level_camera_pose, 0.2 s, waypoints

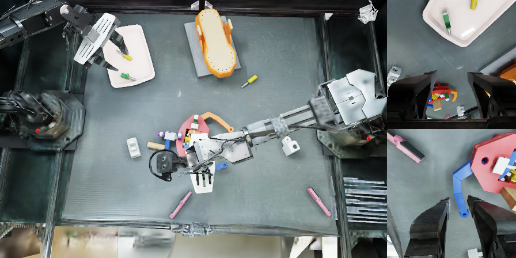R 36 858 131, 1 100 -1, -6 1 100, 22. L -203 778 428, 38 92 -7, 52 -16 84, 45. Camera 937, 1 96 28, 100 -1 0
R509715283501600499494501600022 L449695357538592493552484584045

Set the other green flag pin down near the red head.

R509715283501600499494501600021 L443701362534594498542487590045
